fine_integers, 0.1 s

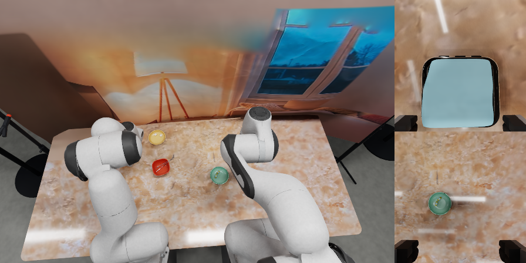R 329 -221 315, -2 1 -100, 2 -100 -1, 78. L 494 314 31, 2 7 -100, 97 -25 0, 78. Camera -99 -12 1235, 51 -1 -86, -5 -100 -2
32857,-22135,31484,-31306,-262,300,7800,49444,31426,3073,-24488,-19012,-883,7800

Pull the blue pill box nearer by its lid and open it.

32857,-22135,31484,-31306,-262,300,7800,49493,31366,2894,-24515,-18991,-865,7800
